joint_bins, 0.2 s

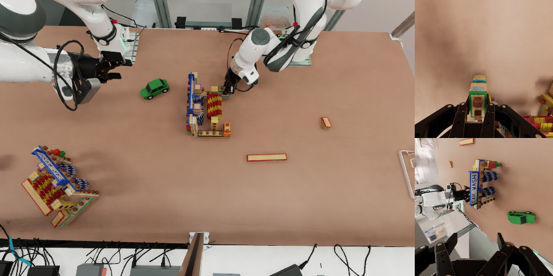R joints -3 -1 13 -116 41 88 -16, 403 -264 373, -46 59 -66, 10 -71 -70, 82. L joints -11 17 -40 -148 -1 174 -139, 284 109 69, 1 -26 -97, 100 0 1, 32. Camera 839 24 935, -32 0 -95, -1 100 0

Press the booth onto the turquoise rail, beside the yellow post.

128 128 128 128 128 128 128 237 127 129 129 128 128 128 128 1
